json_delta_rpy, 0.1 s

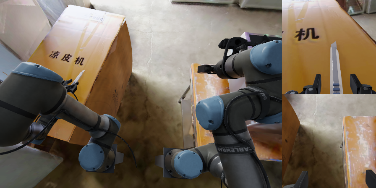R 376 -286 521, 47 -2 -88, -1 -100 1, 88. L 465 492 162, 81 -31 -50, -35 -94 0, 50. Camera 10 6 1052, 41 1 -91, 7 -100 2

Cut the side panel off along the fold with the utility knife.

{"left": {"position": {"x": 0.1, "y": -0.1, "z": -0.9}}}
